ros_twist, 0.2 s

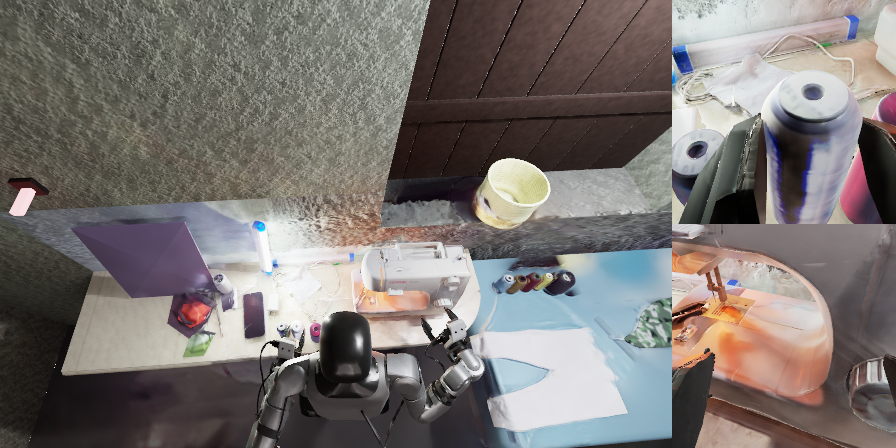R 170 -280 205, 89 38 -26, 38 -92 -4, 80. L 142 157 125, 95 -23 -23, -24 -97 -2, 41. Camera -91 40 1217, 50 -1 -86, 0 -100 1

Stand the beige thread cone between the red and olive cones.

right_twist: {linear: {x: 0.000, y: 0.000, z: 0.000}, angular: {x: 0.00, y: 0.00, z: 0.00}}
right_gripper: {position: 0.080}
left_twist: {linear: {x: 0.002, y: -0.001, z: -0.054}, angular: {x: 0.00, y: -0.02, z: 0.01}}
left_gripper: {position: 0.000}
